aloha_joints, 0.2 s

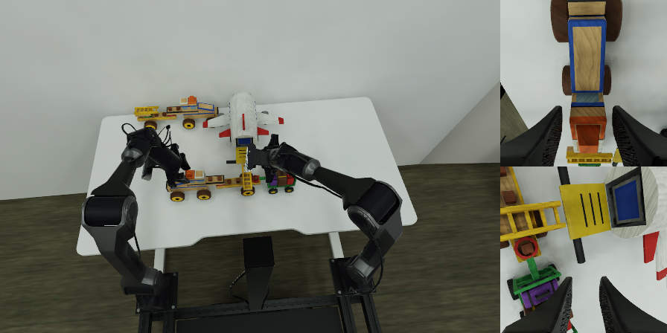R joints 39 101 -70 -23 37 -26, 368 -67 157, 53 13 -84, 84 -20 50, 24. L joints -5 102 -76 -21 67 -86, 339 209 138, -1 -34 -94, 100 -1 -1, 45. Camera -145 19 1007, 50 -3 -87, -7 -100 -1
[-0.084, 1.778, -1.320, -0.359, 1.177, -1.505, 0.45, 0.682, 1.764, -1.230, -0.409, 0.648, -0.455, 0.24]

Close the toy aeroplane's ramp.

[-0.084, 1.778, -1.320, -0.359, 1.177, -1.505, 0.46, 0.646, 1.803, -1.215, -0.359, 0.571, -0.644, 0.24]
